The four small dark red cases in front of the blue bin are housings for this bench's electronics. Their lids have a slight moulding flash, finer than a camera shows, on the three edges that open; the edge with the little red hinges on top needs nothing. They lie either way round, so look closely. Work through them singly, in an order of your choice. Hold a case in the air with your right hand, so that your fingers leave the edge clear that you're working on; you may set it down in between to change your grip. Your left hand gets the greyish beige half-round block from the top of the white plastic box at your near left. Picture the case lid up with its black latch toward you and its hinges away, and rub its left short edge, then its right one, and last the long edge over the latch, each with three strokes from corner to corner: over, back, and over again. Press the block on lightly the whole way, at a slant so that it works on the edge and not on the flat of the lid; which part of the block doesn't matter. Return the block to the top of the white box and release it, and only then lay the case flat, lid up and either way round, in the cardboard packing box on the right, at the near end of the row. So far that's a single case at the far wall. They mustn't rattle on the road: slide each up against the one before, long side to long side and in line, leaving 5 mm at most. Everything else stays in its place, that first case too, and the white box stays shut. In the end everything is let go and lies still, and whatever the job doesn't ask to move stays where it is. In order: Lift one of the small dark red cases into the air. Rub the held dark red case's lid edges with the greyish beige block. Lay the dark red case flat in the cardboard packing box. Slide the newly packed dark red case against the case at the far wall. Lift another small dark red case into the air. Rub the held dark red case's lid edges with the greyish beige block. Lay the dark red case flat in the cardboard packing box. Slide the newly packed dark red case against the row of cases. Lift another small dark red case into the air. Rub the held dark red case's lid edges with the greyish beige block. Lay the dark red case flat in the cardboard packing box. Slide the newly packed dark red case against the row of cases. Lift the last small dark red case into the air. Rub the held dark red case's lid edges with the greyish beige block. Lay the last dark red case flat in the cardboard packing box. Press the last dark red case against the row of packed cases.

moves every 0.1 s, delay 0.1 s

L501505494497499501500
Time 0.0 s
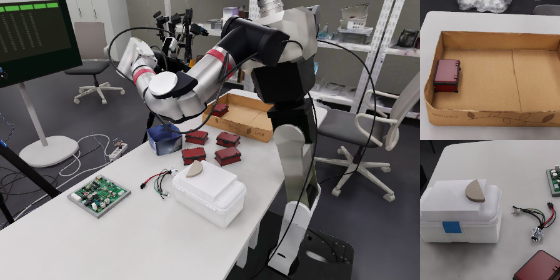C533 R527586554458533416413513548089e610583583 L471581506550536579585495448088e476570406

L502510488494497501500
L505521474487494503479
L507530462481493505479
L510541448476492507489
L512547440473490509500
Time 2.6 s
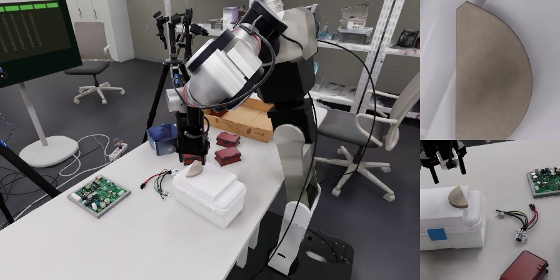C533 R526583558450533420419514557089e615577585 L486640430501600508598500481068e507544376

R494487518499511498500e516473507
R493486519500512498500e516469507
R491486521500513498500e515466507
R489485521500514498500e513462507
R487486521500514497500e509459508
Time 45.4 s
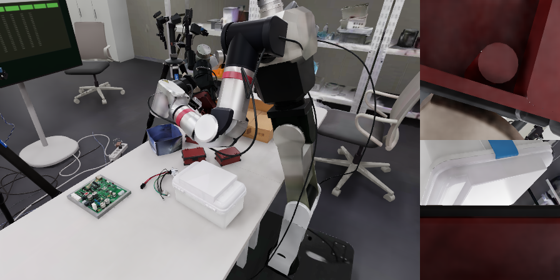C533 R494617508509554417589458482073e550580580 L478599514527516595430571508045e507596409

L511496497
L511496497
L511496497501500500490
L511496497
L511496497
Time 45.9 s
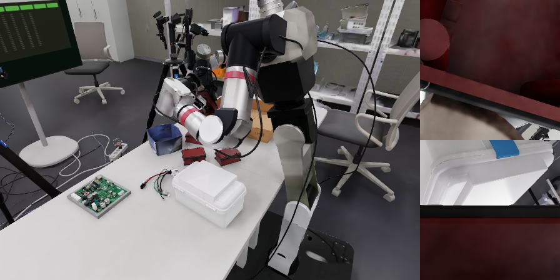C533 R494617508509554417589458482073e550580580 L482596513526515595430571508045e510596406

L511496497
L509498497
L507499498
R501500500 L505499498
L504500499
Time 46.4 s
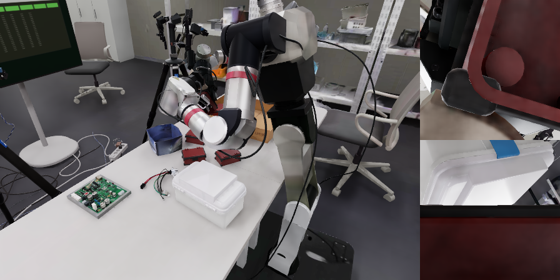C533 R494617508509555417589458482073e550580580 L485595512526514596430571508045e513595404

L503500499
L503500499
R501501500 L503501499
L503501500
L502500500
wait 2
L500501500
L498501501
L495502503
L492503503499501500490
L489504503
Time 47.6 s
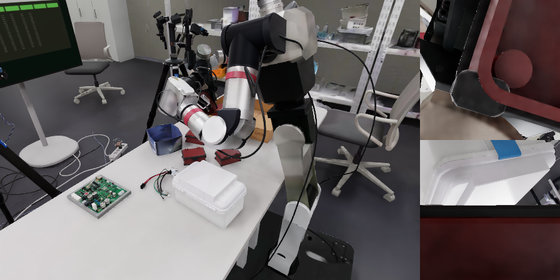C533 R494618508508555417589458481073e550580580 L485595512528515595430571509045e512595405

L488505503498500501490
L489505503
L488505503
L489505503
L489505502
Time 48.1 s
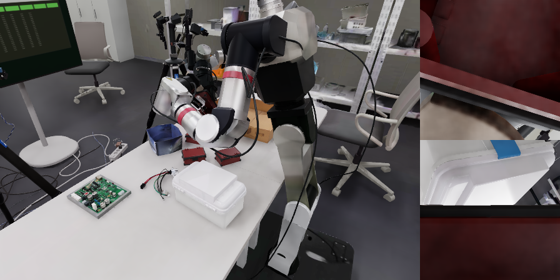C533 R494618508508555417589458481073e550580580 L481598514528517594430571509045e507596408

L489504502
R500501499 L488505502
L488505502
L488504503
L489504503
